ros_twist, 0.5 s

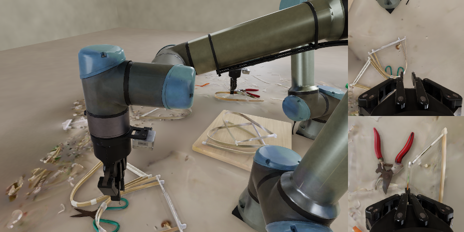R 532 -432 27, 3 -5 -100, -60 80 -6, 1. L 236 648 196, 2 4 -100, -65 76 2, 28. Camera -107 822 594, 60 -64 -48, -73 -68 0

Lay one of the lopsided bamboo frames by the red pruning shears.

right_twist: {linear: {x: -0.001, y: 0.000, z: -0.008}, angular: {x: 0.00, y: 0.00, z: 0.00}}
right_gripper: {position: 0.028}
left_twist: {linear: {x: 0.000, y: 0.000, z: 0.000}, angular: {x: 0.00, y: 0.00, z: 0.00}}
left_gripper: {position: 0.028}
